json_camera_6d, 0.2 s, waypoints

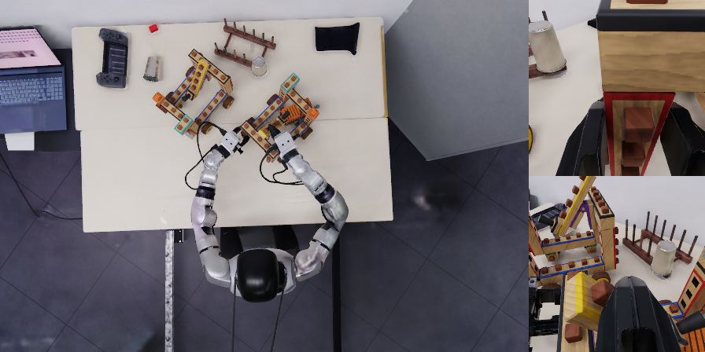R 21 -157 1252, -54 -79 29, 83 -56 2, 0. L -62 -165 1376, 68 -68 28, 71 70 -4, 31. Camera 1505, 0 -5 -100
{"right": {"position": [0.021, -0.157, 1.252], "rotation": [-0.151, -0.252, -0.956, 0.829, -0.560, 0.017], "gripper": 0.000}, "left": {"position": [-0.062, -0.165, 1.376], "rotation": [0.165, -0.224, -0.960, 0.714, 0.699, -0.040], "gripper": 0.031}}

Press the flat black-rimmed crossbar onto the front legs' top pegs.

{"right": {"position": [0.013, -0.151, 1.256], "rotation": [-0.153, -0.257, -0.954, 0.817, -0.577, 0.025], "gripper": 0.000}, "left": {"position": [-0.061, -0.165, 1.376], "rotation": [0.165, -0.216, -0.962, 0.709, 0.705, -0.037], "gripper": 0.000}}
